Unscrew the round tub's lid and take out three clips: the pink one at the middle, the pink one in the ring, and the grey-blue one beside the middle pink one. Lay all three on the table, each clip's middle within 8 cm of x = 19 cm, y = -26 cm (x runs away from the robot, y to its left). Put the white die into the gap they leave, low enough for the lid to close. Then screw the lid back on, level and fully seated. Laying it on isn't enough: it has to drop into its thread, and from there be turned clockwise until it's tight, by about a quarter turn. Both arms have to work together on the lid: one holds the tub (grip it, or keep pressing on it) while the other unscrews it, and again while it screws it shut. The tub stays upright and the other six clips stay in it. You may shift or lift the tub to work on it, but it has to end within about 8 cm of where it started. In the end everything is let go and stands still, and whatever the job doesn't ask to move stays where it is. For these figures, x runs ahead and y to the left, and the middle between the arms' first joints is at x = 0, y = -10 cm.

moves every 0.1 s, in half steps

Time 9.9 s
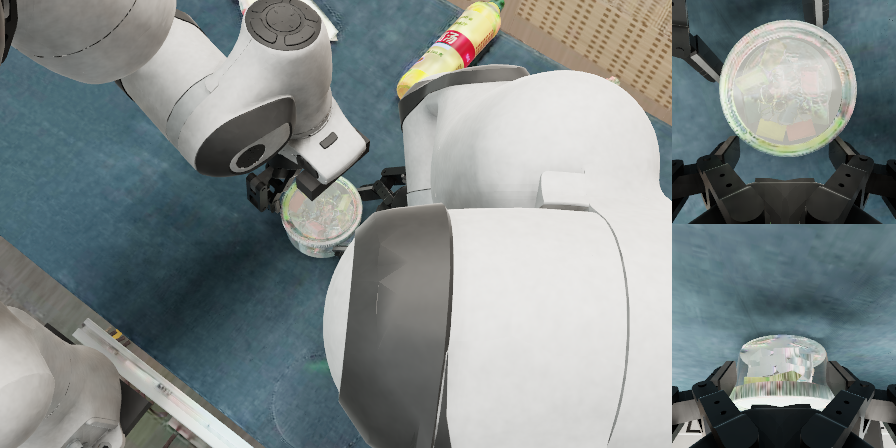C565 R500718349435572524466501406080e525576271 L485714360499600502431500427080e436562312

R439518541 L555528453496452498500
R437516540 L557526449498450497500
R438516537 L559524448498448497500
R436516534 L562520446498448497500
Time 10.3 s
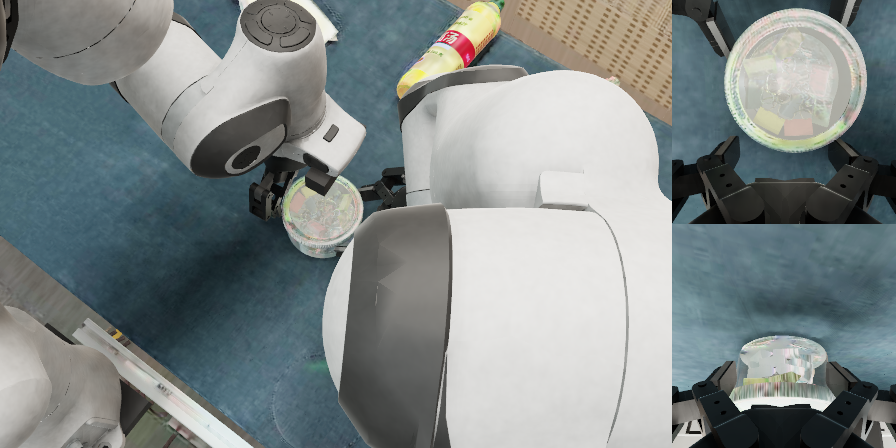C565 R501718349435572524466502406080e524576271 L483715360497600501451500413080e436562311

R437516533497502507500 L562516446499448498500
R438514530497502507500 L565514446500448497500
R440514526497502507500 L567510445502448499500
R440514523497502507500 L568506447502450499500
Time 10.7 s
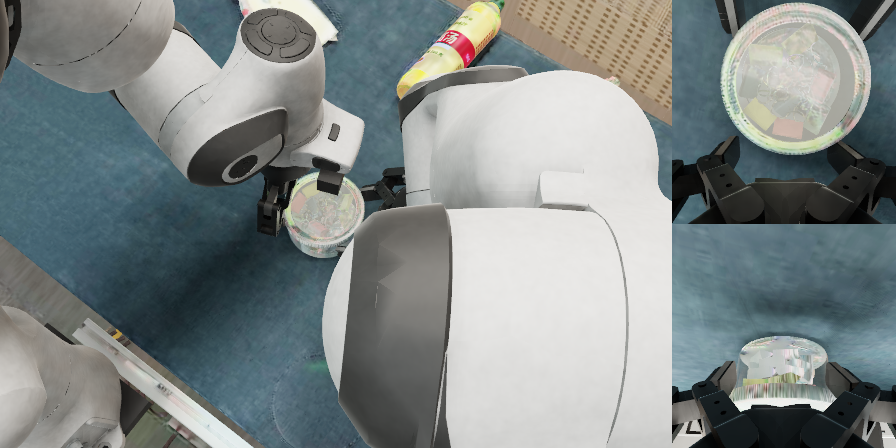C565 R501718349436572525465502406080e524576271 L482717356495600499477498403080e436562311

R442514519497502507500 L566500458503450498500
R443514513497498507500 L554494476503452498500
R445514509497498507500 L551492478503454498500
R447514508497496507500 L548492481504454499500
